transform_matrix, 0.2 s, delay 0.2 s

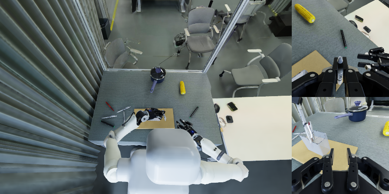R 361 -200 159, 79 51 -34, 50 -85 -12, 33. L 401 -61 261, 36 -77 -52, -72 -59 38, 10. Camera 2 47 1259, 47 3 -88, 3 -100 -2
right matrix: 0.350 0.504 0.789 0.361 0.071 -0.855 0.514 -0.200 0.934 -0.124 -0.335 0.159; gripper: 0.033
left matrix: 0.598 -0.715 0.361 0.401 -0.237 -0.589 -0.773 -0.061 0.766 0.377 -0.522 0.261; gripper: 0.010

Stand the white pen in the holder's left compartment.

right matrix: 0.523 0.269 0.809 0.394 -0.023 -0.944 0.329 -0.245 0.852 -0.190 -0.488 0.137; gripper: 0.034
left matrix: 0.537 -0.737 0.410 0.419 -0.309 -0.624 -0.718 -0.009 0.785 0.259 -0.562 0.281; gripper: 0.000
